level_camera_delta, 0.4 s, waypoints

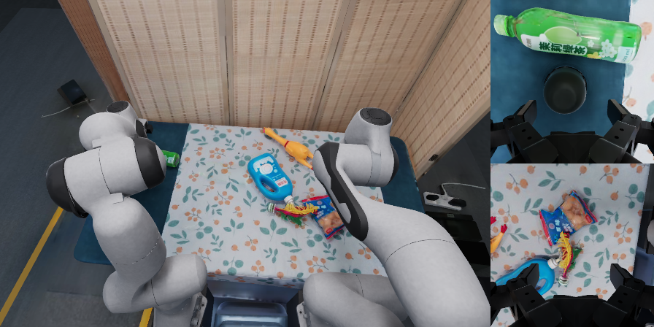R 294 801 437, -1 100 0, -6 0 -100, 85. L -411 1000 651, -1 100 -1, 100 0 -9, 85. Camera 1112, 1 84 54, 100 -1 0

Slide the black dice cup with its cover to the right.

L488524499500493499500
